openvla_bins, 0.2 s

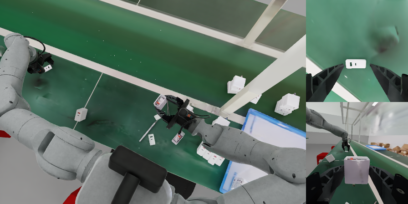R 36 6 883, -79 -53 30, 60 -77 21, 55. L -583 -185 1101, -8 17 98, -84 52 -16, 68. Camera 1014, 0 -30 -95

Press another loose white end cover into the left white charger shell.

128 128 128 128 128 128 49 128 129 129 128 128 128 222
